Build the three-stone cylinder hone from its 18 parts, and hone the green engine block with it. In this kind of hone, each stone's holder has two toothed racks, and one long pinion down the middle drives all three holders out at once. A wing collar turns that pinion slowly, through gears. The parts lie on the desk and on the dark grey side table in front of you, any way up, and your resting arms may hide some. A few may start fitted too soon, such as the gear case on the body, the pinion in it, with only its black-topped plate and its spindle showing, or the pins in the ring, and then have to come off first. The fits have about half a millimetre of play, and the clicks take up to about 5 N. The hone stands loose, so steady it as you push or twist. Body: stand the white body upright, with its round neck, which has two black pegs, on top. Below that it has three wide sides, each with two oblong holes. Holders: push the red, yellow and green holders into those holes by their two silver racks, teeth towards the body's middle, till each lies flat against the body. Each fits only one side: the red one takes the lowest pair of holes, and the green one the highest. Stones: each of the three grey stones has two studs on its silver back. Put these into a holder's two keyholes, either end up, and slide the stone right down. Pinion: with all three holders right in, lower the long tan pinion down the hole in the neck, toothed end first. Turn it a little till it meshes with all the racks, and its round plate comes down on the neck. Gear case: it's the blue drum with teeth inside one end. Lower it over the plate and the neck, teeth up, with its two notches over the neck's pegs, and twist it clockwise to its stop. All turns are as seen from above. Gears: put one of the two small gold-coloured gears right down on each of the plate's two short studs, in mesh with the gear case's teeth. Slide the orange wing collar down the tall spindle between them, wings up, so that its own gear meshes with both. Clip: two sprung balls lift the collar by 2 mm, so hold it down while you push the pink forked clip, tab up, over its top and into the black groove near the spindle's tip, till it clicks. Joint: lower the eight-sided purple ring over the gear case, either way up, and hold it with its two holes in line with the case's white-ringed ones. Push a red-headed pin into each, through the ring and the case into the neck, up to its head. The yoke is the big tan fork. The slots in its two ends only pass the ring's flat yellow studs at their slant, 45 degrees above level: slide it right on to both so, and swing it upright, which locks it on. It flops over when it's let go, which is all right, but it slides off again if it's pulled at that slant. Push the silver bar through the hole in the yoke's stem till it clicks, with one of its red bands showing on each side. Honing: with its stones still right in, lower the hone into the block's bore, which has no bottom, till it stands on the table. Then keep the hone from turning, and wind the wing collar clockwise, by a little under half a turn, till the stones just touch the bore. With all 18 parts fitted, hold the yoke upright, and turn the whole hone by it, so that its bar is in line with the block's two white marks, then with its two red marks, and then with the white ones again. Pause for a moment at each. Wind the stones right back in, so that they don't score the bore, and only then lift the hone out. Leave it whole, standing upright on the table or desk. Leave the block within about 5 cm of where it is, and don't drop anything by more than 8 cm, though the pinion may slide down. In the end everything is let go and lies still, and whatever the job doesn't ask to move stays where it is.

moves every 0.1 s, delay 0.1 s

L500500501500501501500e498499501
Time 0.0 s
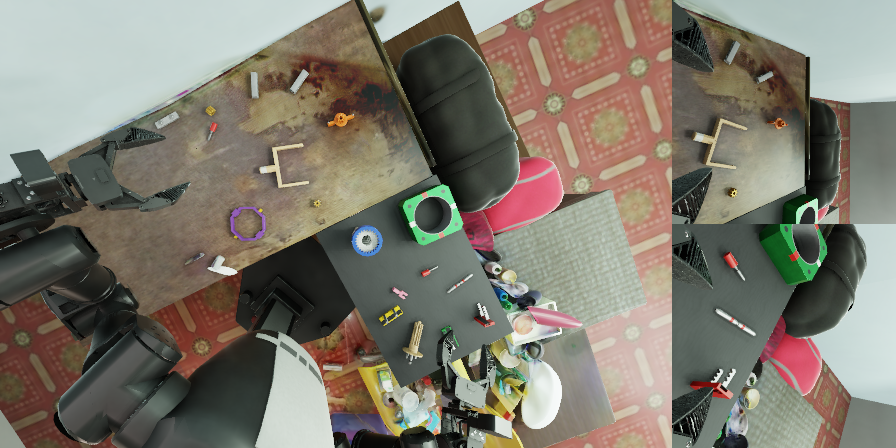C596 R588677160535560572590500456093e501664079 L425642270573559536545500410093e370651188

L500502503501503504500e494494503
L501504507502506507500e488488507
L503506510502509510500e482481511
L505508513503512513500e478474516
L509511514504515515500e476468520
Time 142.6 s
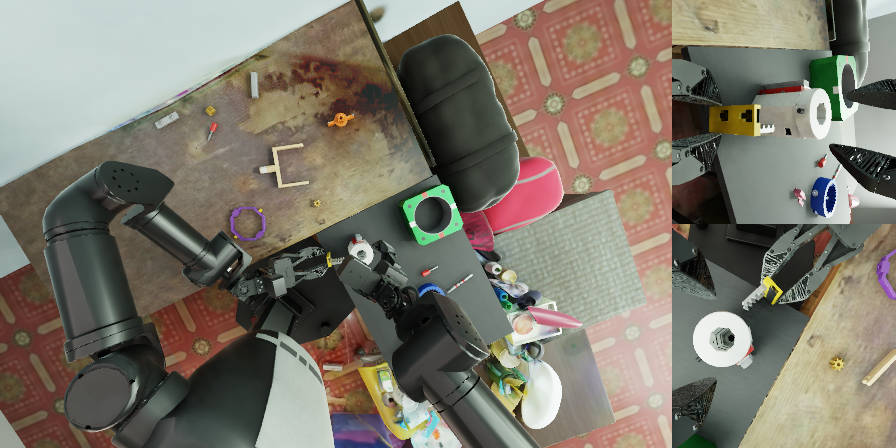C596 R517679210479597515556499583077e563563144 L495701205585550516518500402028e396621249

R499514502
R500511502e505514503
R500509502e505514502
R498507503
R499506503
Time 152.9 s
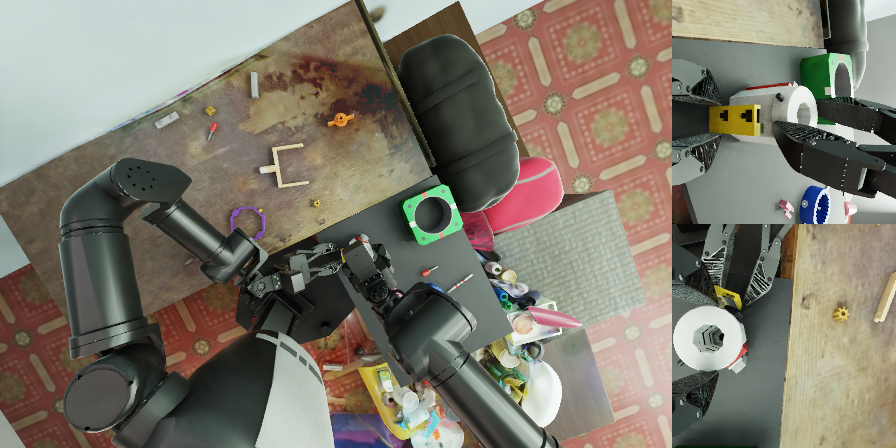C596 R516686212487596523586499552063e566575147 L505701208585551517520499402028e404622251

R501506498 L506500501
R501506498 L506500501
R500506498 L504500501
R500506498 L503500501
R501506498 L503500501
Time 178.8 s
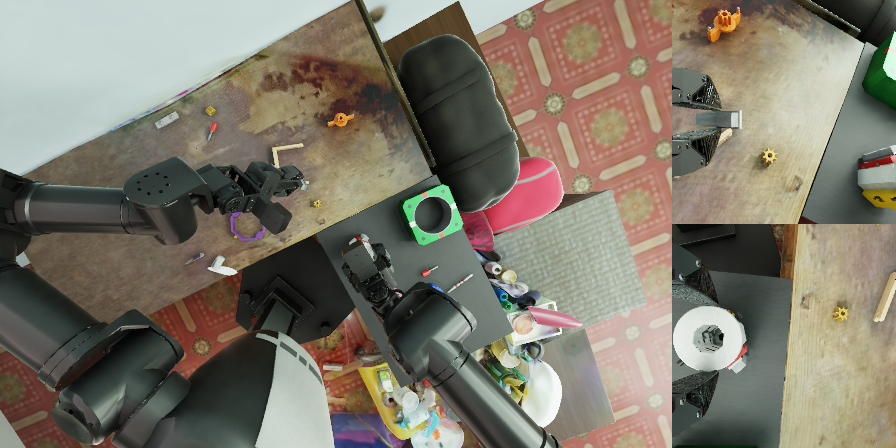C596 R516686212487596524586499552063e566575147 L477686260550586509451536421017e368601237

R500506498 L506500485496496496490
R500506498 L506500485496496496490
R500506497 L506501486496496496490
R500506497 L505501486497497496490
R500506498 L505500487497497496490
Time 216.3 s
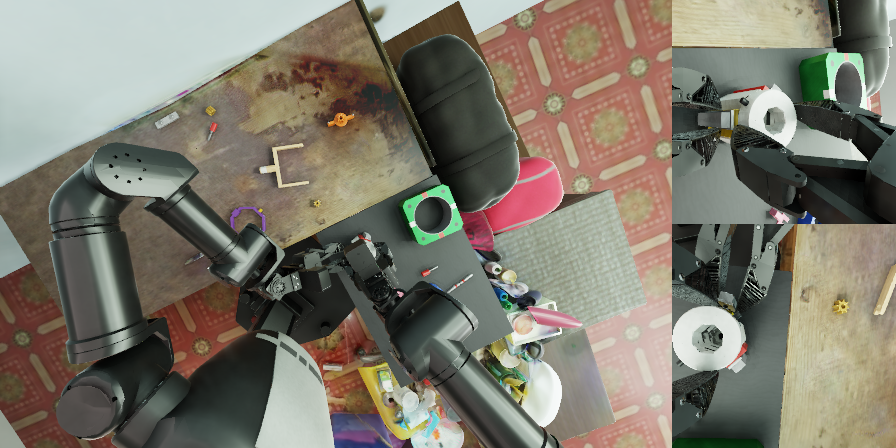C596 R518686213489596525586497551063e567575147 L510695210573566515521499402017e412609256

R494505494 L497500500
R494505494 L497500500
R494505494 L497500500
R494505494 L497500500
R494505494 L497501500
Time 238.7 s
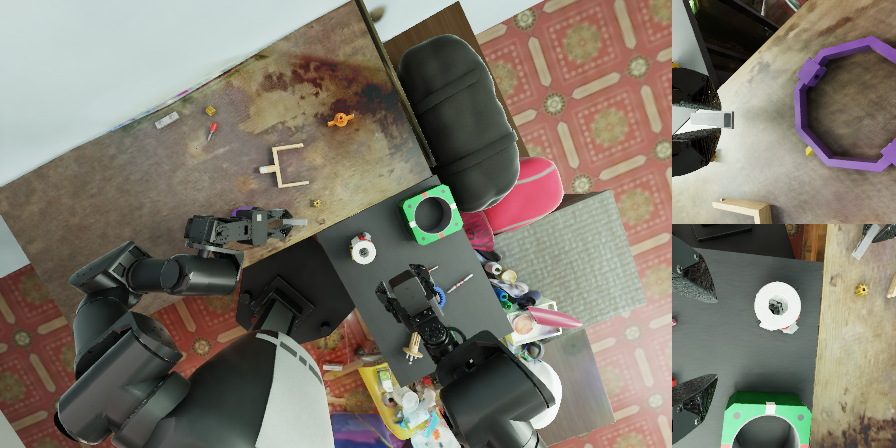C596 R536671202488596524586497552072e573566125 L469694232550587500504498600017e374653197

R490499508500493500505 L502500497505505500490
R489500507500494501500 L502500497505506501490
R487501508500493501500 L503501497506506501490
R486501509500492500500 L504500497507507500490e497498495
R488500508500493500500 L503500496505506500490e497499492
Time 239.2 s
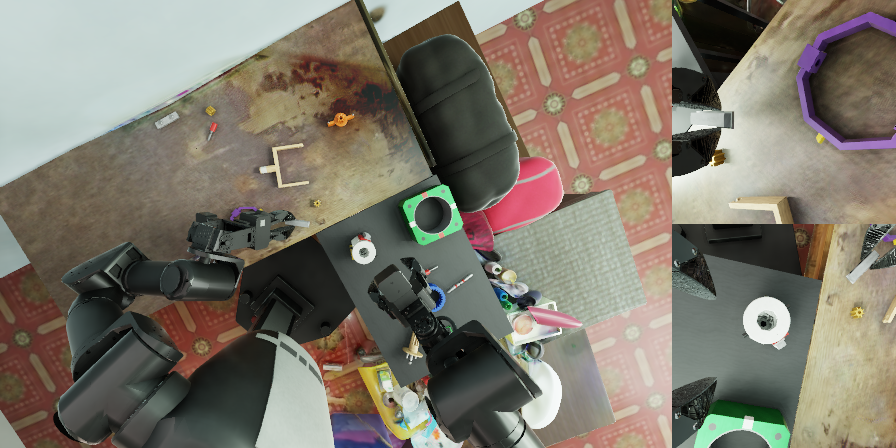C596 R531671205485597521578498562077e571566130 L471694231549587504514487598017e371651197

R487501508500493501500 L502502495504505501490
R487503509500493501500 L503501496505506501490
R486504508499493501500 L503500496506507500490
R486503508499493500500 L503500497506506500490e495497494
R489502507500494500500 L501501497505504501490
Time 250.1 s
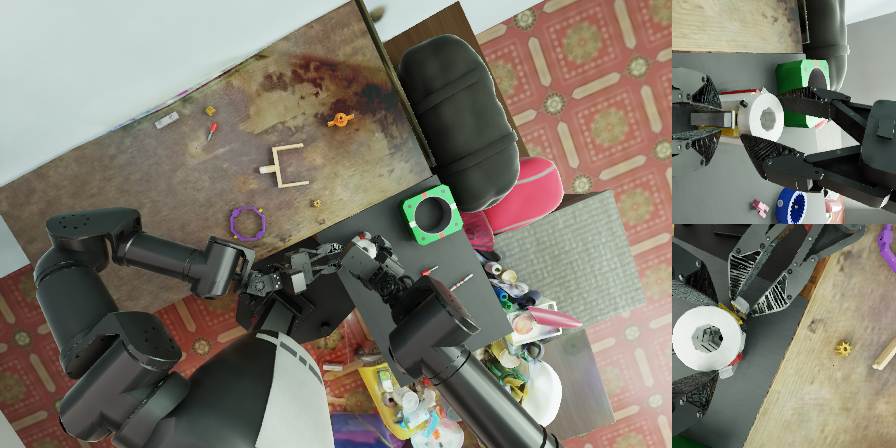C596 R518686213480597517563500578063e567576147 L508690211586549516519499402017e372637223

R500506498 L501501501
R501506498 L502501501
R501506498 L503501501
R500506498 L503500501
R500506498 L503500501
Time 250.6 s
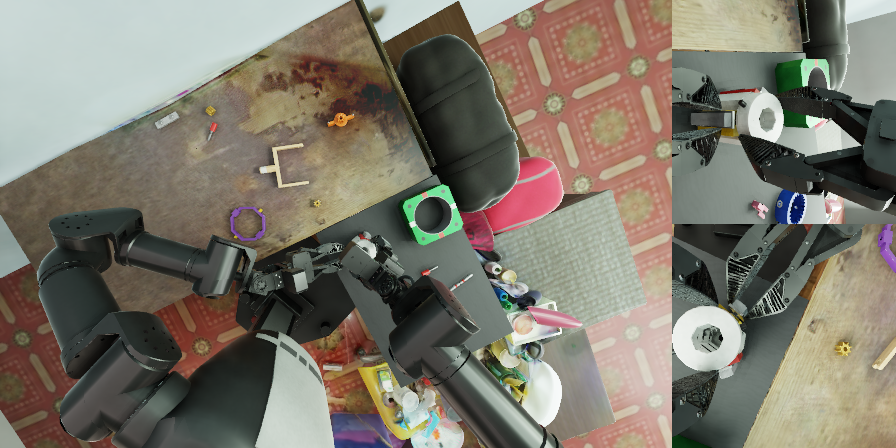C596 R518686213480597517563500578063e567576147 L509691211586549516519499402017e373638223

R501506498 L503500502
R501506498 L502501501
R500506498 L501502500
R500506498
R501506498 L501501500
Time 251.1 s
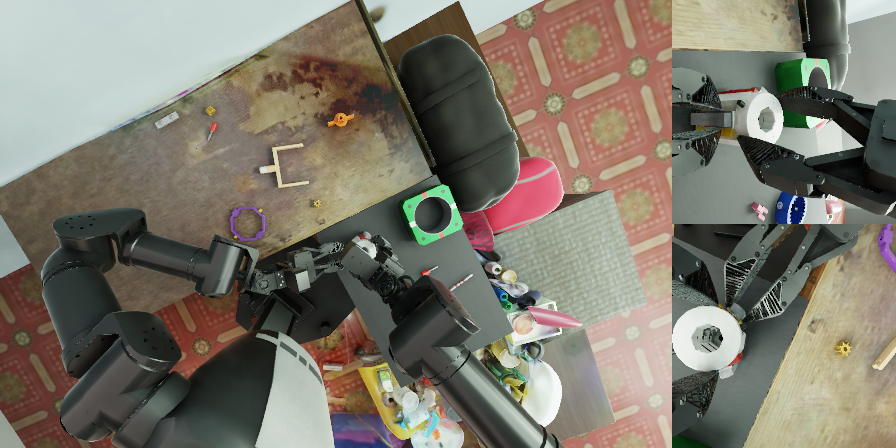C596 R518686213480597517563500578063e567576147 L510691211586549516519499402017e374639223

R501506498 L501501499
R500506498
R500506498 L501501499
R501506498 L500502499
R501506498
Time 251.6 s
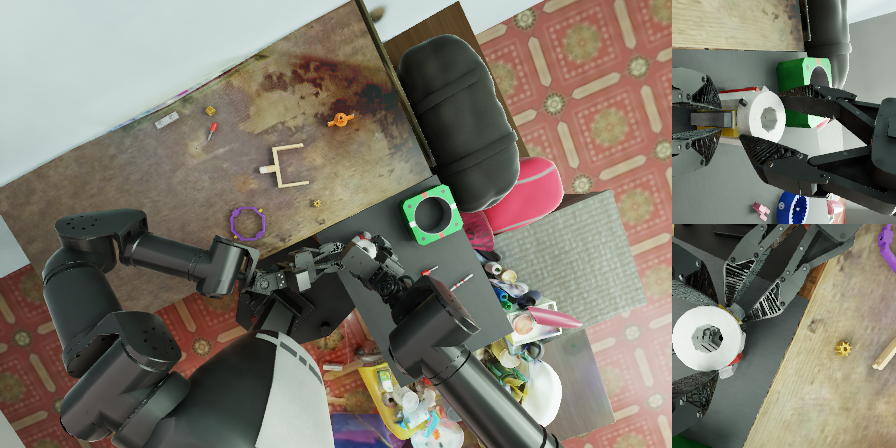C596 R518686213480597517563500578063e567576147 L510692211586549516519499402017e374640222

R500506498 L500501499
R500506498 L500501500
R501506498 L500502500
R501506498 L500502500
R500506498 L500503500
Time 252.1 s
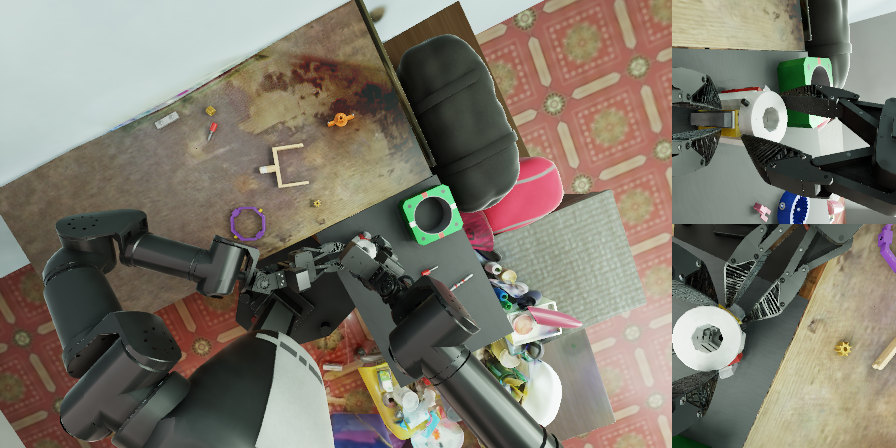C596 R518686213480597517563500578063e567576147 L510693211586549516519499402017e374640222

R500506498 L499503500
R501506498 L499503500
R500506498 L499503500
R500506498 L499502500
R500506498 L499502500
R500506498 L500503500
R500506498 L500503500
R500506498 L499502500
R500506498 L499502500
R500506498 L499503500
R500506498 L499503500
R500506498 L499502500
R500506498 L499502500
R500506498 L499503500
R500503499 L499501500
R500500500 L499500500
R500501500500500500514 L499500500500500500514
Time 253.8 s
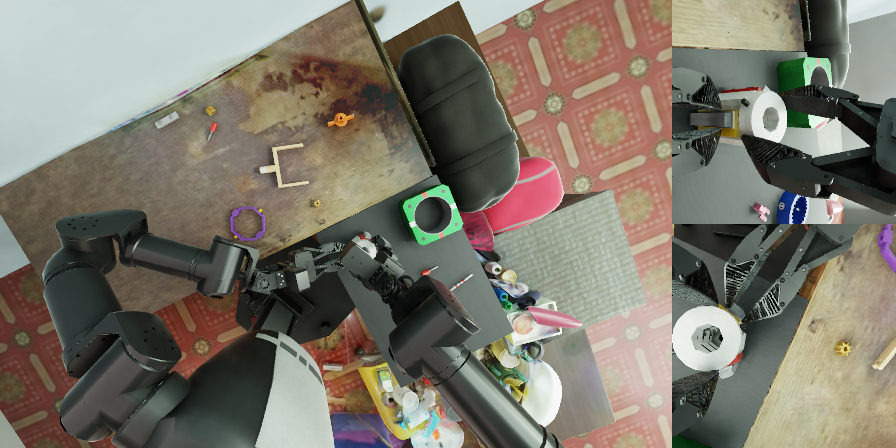C596 R518686213480597517563500578063e567576147 L510693211586548516519499402017e374640222

R500501500500500500510 L499500500500500500507
R500501500500500500508 L499500500500500500505
hold
hold
hold
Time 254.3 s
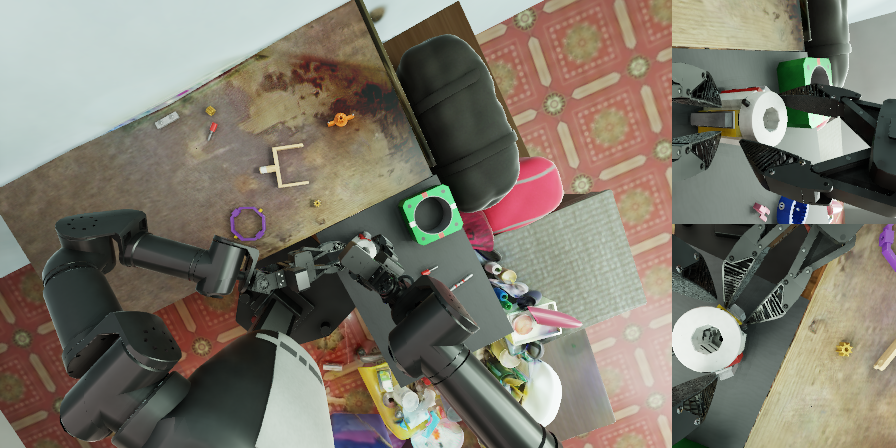C596 R518687213480597516563500578072e567575147 L510693211586548516519499402023e374639222

hold
R501494500 L496498499
R502490499 L492496499
R503486499 L489494499
R503485498 L488493500
R502488499 L490495500
R504492500502498500500 L490497503
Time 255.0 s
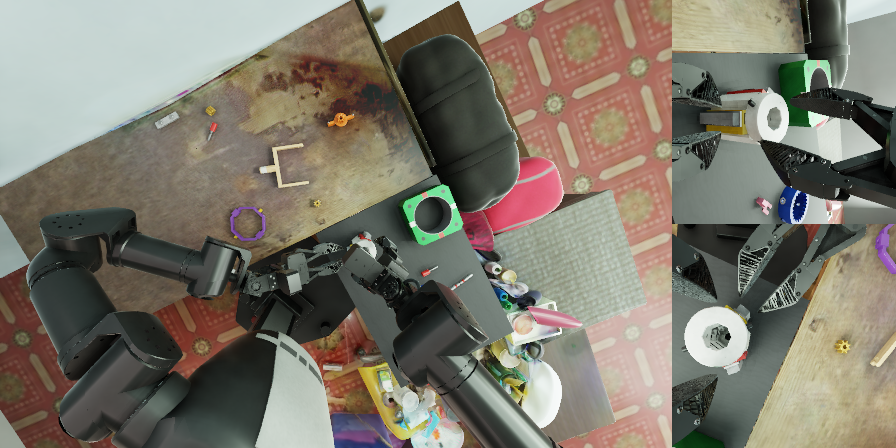C596 R519682213480597517563500578072e567573145 L506690210586548515518498402023e371634224

R506493501503497500500 L488498506501498501500
R508493501504498500500 L486498507
R508494501504498500500 L486498506
R508496500503497500483 L486499508501499501500
R508498501503497500483 L487499509502498501500
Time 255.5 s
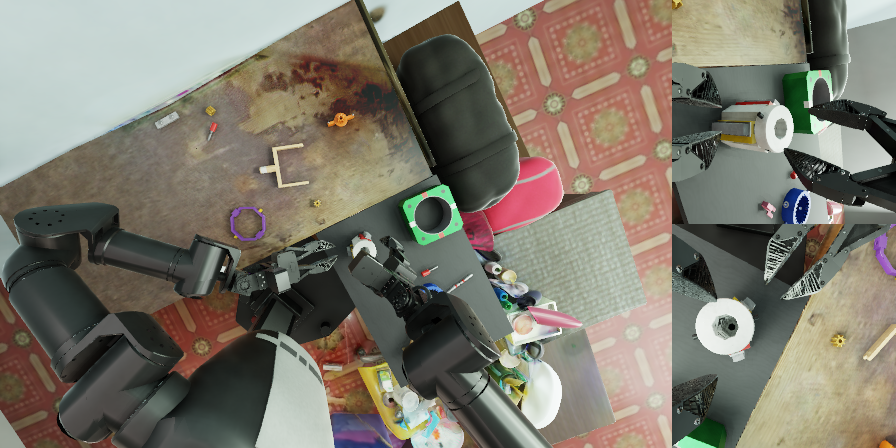C596 R523679214479595522560495580070e570572140 L499689212586549517520499402023e368626227

R509499501504497500486 L488498509
R509499500504497500494 L487498508501499501500
R509499499504497500500 L487499509
R508499500504497500500 L487499509501499501500
R505500499502498500500 L491500506
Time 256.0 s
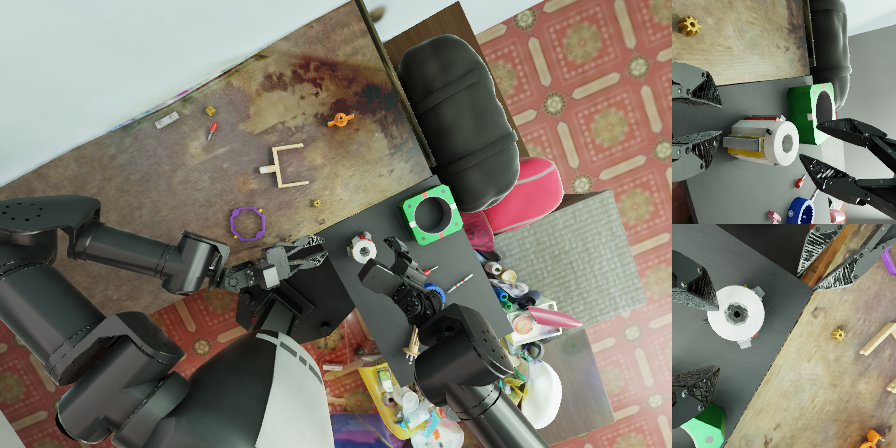C596 R527678215478593528555488583055e573573134 L493688216585549520522501402023e366617231

R506500498502497500500 L491499506
R508500498504495499500 L490495507
R511501497505496499500 L488495508
R510500497504496499500 L487495507
R510500497504495499500 L487496507
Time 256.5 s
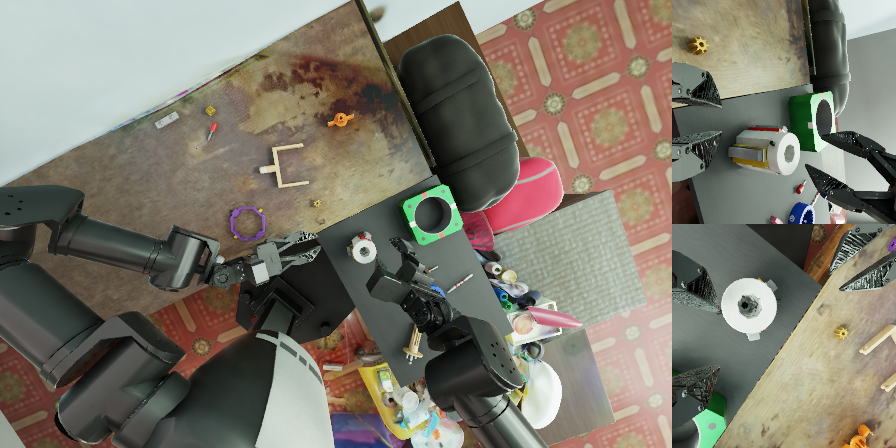C596 R532678215477592533550482585055e575574128 L489686220585549520523501403023e367607235

R508500498504496499500 L488498505
R510502494504496498500 L492497501500501501500
R511501492504494498500 L496495497499502500500
R512501489504493498500 L499493495498503499500
R513501490505494497500 L499494494498503499500
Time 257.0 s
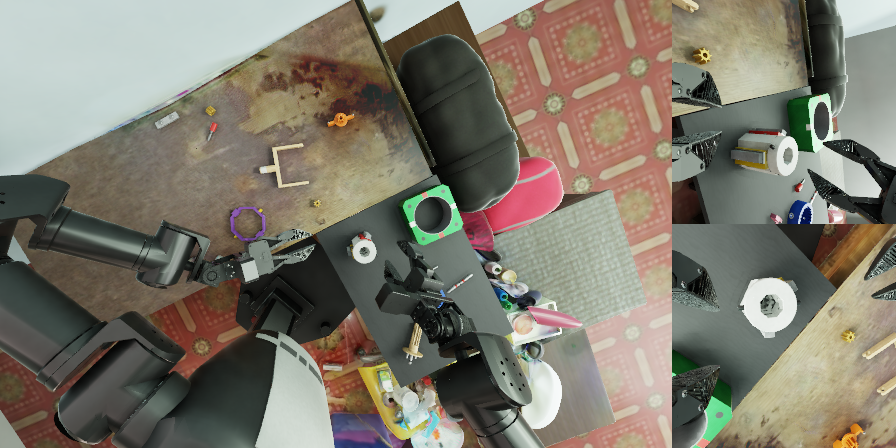C596 R537678214476589538540473587055e577575121 L485683220585549518521500402023e370598239

R509502492503496498500 L499495496
R507502491502496497500 L499498498
R508502489502494496500
R508502487502494496500e503505482
R509502487503495496500e503505481
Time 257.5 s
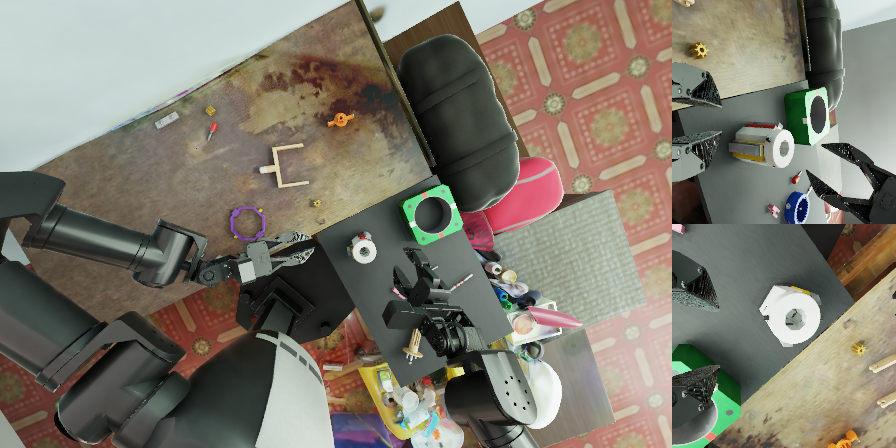C596 R542679209478588542530465589055e578576113 L485681219586549516518499402023e371595240

R506503487503495497500
R504502490501496498500
R505502490500497498500
R506502489501496496500
R507503487501496496500
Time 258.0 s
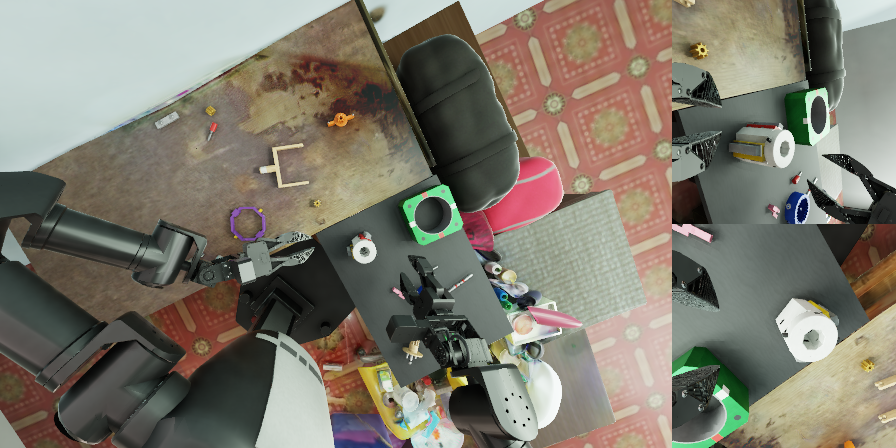C596 R546680204480588543520461590055e579577106 L485681219586549516519499402023e371595240

R505503486501495496500
R507503486501495496500
R506503486501496496500
R504502491500498497500
R502502491500498497500
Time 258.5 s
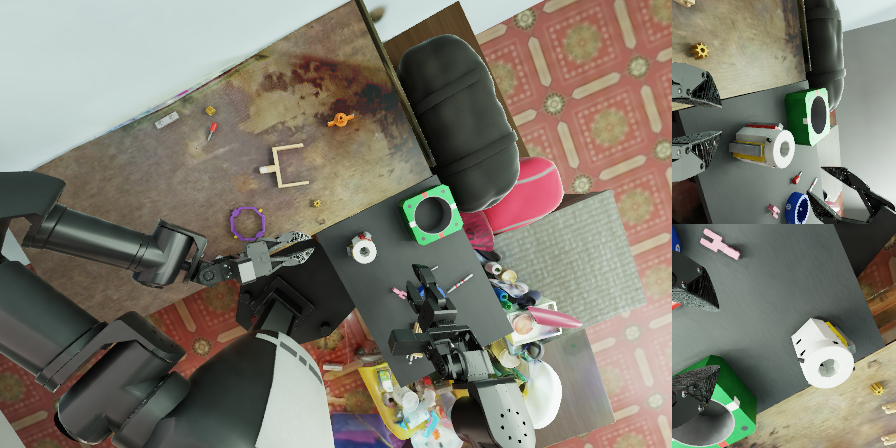C596 R550682198484588544511458590055e579577099 L485681219586549516519499402023e371595240

R505502489500496496500
R505503486500496496500
R506503486500497496500
R505503486500497496500
R505503487500496495500
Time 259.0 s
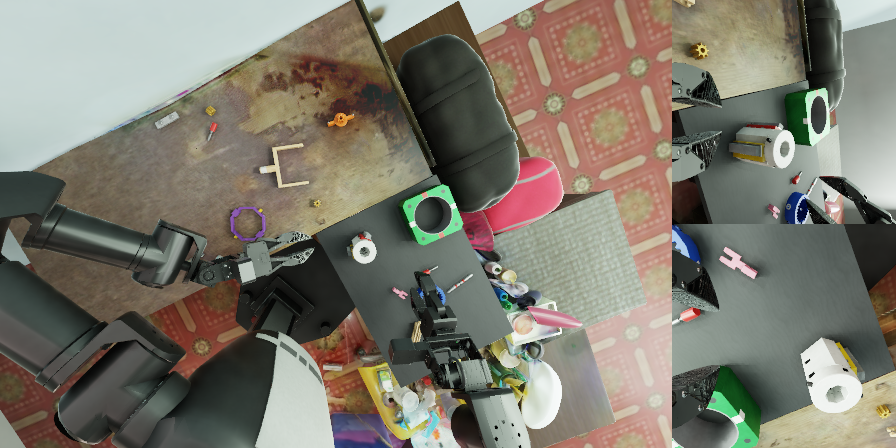C596 R553684193488589543502457590055e578578094 L485681219586549516519499402023e371595240

R503502488500497496500
R503502488499497497500
R505503487499497496500
R506503487499497495500e498505486
R505503486499497495500
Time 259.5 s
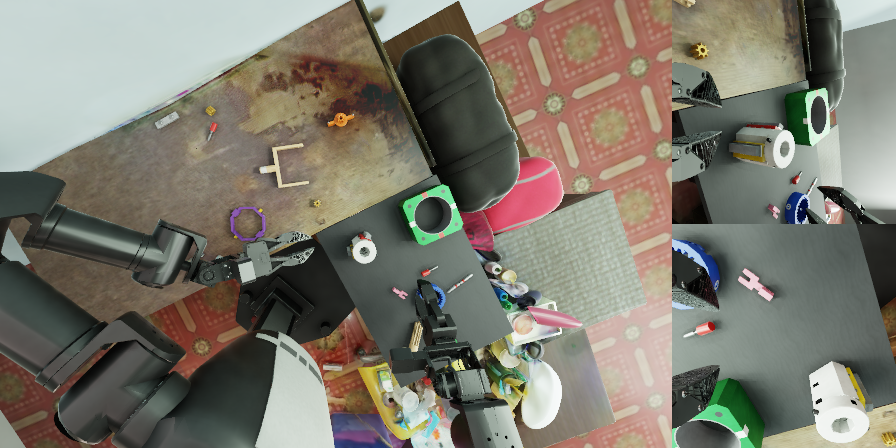C596 R556685187493591542493458590055e577578089 L485681219586549516519499402023e371595240

R505503487500498496500
R504503486499498496500
R504502487499497496500
R504502488499497496500
R505502487499498495500
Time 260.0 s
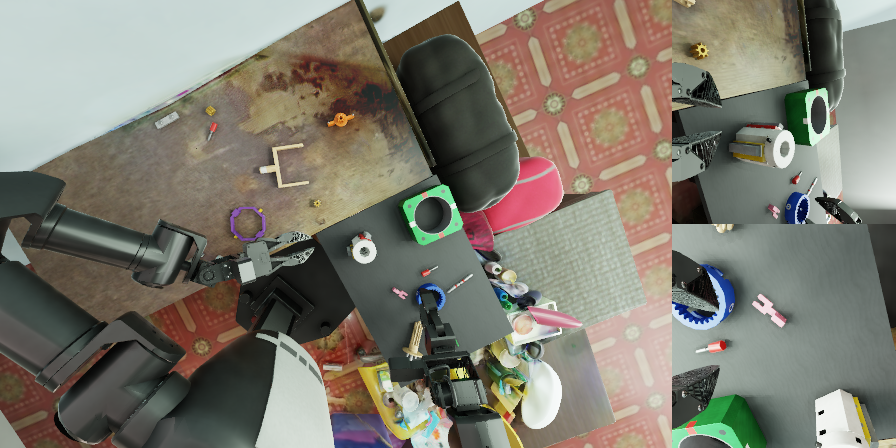C596 R559687180499591540485460590055e576580082 L485681219586549516519499402023e371595240

R505502487499498495500
R505502487498498496500
R505502487498498496500
R505502487499497495500
R503502488499497496500
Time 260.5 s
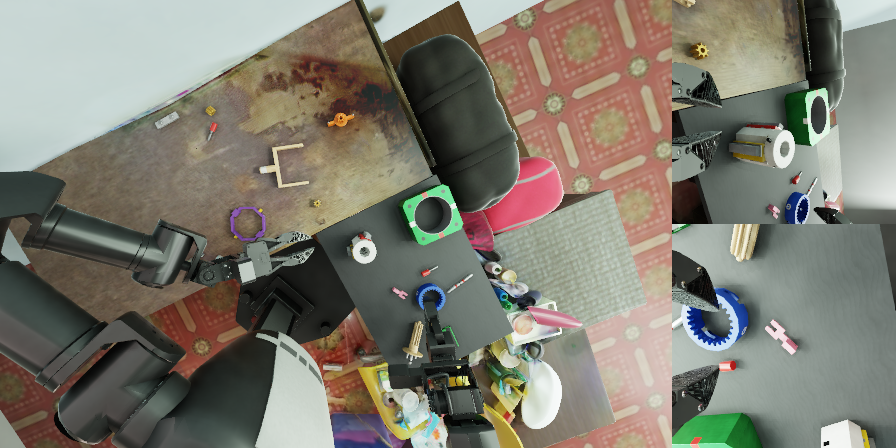C596 R563688173506592538478464591055e574582077 L485681219586549516519499402023e371595240

R504501488498498496500
R505501488498498495500
R505501487499498495500
R505501487498498495500
R505501487498499495500
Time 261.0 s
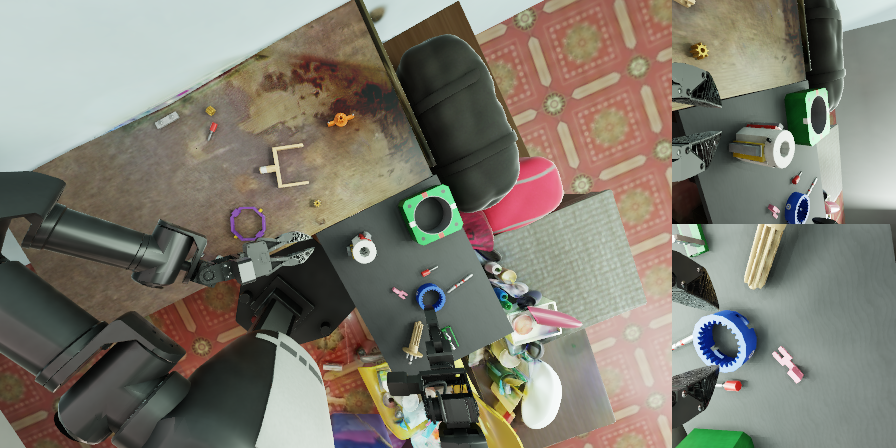C596 R566689167513593535471469591055e572583072 L485681219586549516519499402023e371595240

R505501487498498495500e496493496
R504501488498498496500
R505500488498499496500
R506500488498499495500
R506500487498498495500
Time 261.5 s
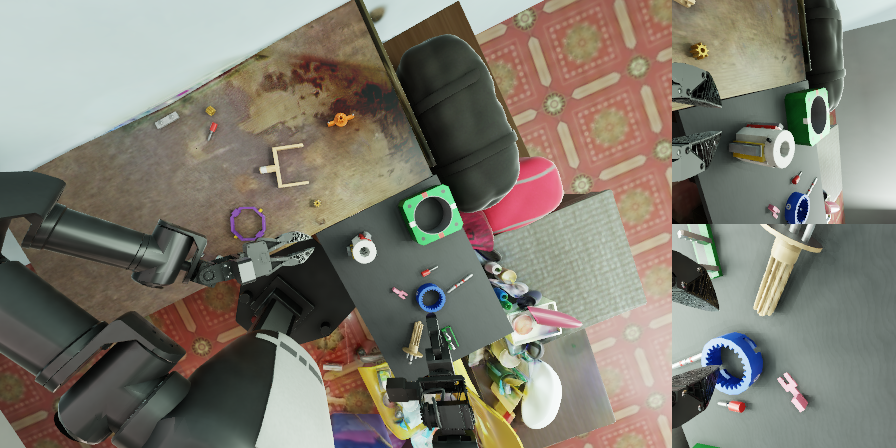C596 R570690161520592532467475591055e570579071 L485681219586549516519499402023e371595240

R505500487498498495500
R506500486497498494500
R504500486497498495500
R504500488498499496500
R504499489498499496500
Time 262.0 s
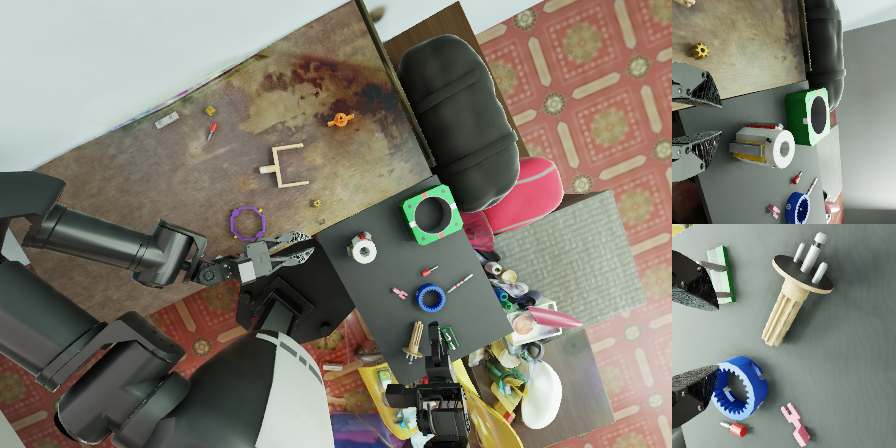C596 R573690154528591529462482591055e570573073 L485681219586549516519499402023e371595240

R504499489497499496500
R504499489497499496500
R504500490498499496500
R503500489498499497500e498498497
R502501489498499497500e498499497
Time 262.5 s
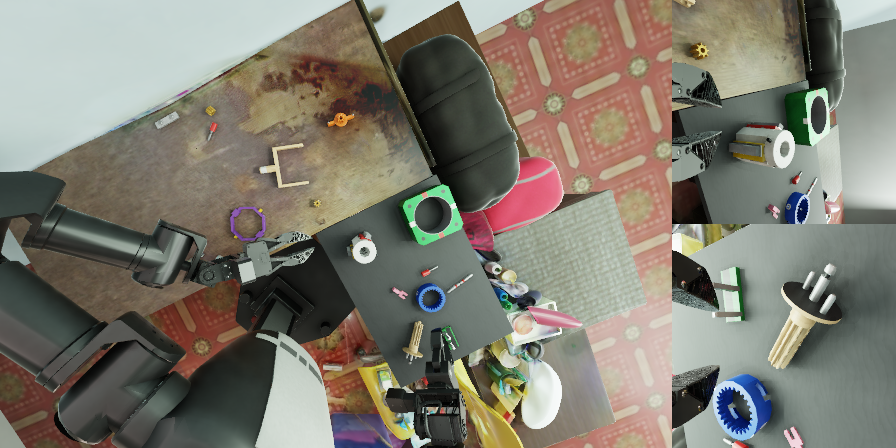C596 R576689149535590527459489591055e569569074 L485681219586549516519499402023e371595240

R503499493499500497500
R501500493498500498500
R501500493498499498500
R501500493
R500501494499500499500
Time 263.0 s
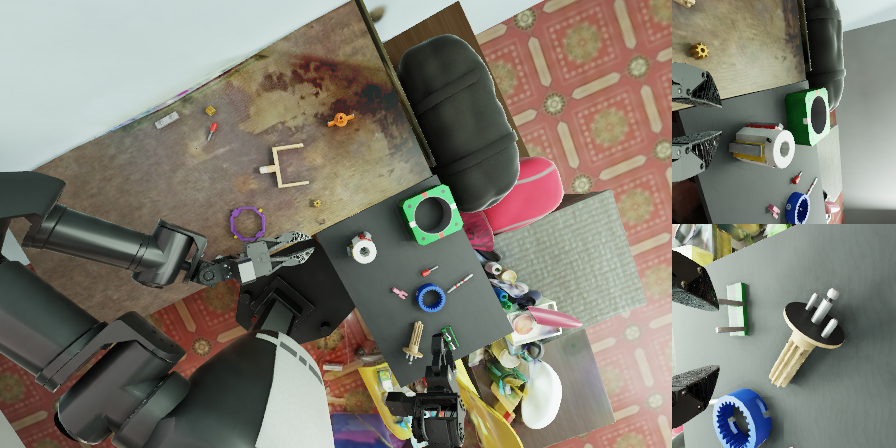C596 R578689145539589525458493590055e568568073 L485681219586549516519499402023e371595240

R501499496499500498500e499503497
R499500496
R500500497499500499500
R501499498
R500499498500499499500
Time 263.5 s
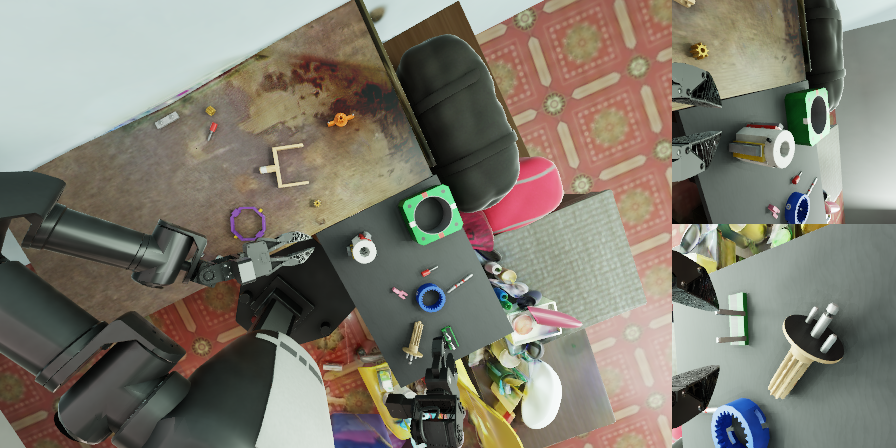C596 R579689143541588523458496591055e568568073 L485681219586549516519499402023e371595240

R500499497
R499500497499500499500
R500499498e500503497
R499500499
R500499499500500499500
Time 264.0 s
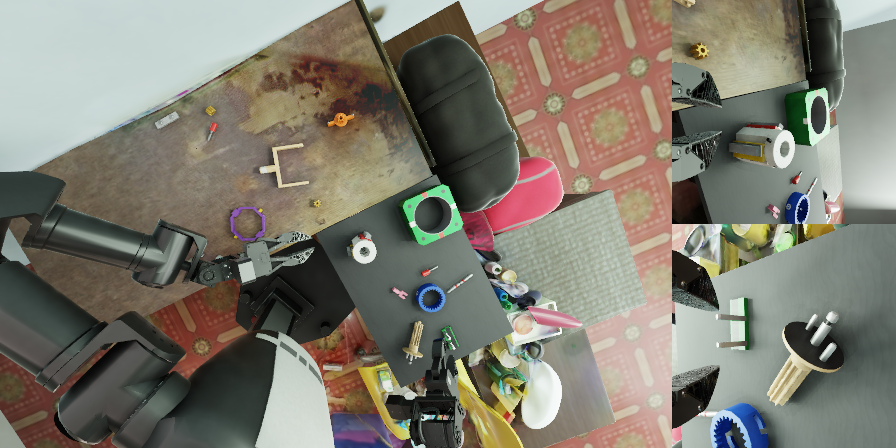C596 R580689142543588522457498590055e568568073 L485681219586549516519499402023e371595240

R500499498
R499501497
R499501497499499499500
R501499498
R499500497
